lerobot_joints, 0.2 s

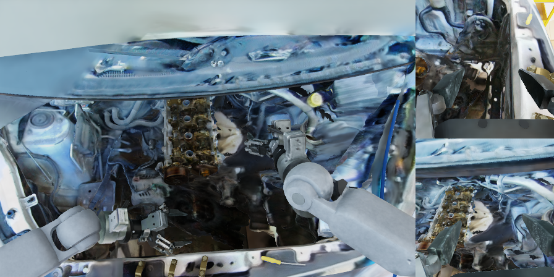R joints -80 -28 65 123 142 -22 43, 546 -219 1116, 81 12 -58, 14 -99 -1, 88. L joints 118 20 -85 -131 -78 18 27, 324 12 989, 11 -82 -56, -99 -13 -1, 78. Camera 49 -42 1960, 50 -2 -87, -7 -100 -1
{"right_j1.pos": -79.5, "right_j2.pos": -28.0, "right_j3.pos": 64.9, "right_j4.pos": 123.4, "right_j5.pos": 142.1, "right_j6.pos": -21.9, "right_j7.pos": 43.1, "right_grip.pos": 100, "left_j1.pos": 117.7, "left_j2.pos": 20.4, "left_j3.pos": -84.9, "left_j4.pos": -130.9, "left_j5.pos": -78.1, "left_j6.pos": 18.0, "left_j7.pos": 27.5, "left_grip.pos": 88}

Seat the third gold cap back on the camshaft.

{"right_j1.pos": -79.5, "right_j2.pos": -28.0, "right_j3.pos": 64.9, "right_j4.pos": 123.4, "right_j5.pos": 142.1, "right_j6.pos": -21.9, "right_j7.pos": 43.1, "right_grip.pos": 100, "left_j1.pos": 117.2, "left_j2.pos": 22.7, "left_j3.pos": -85.1, "left_j4.pos": -130.4, "left_j5.pos": -74.1, "left_j6.pos": 14.8, "left_j7.pos": 38.4, "left_grip.pos": 88}
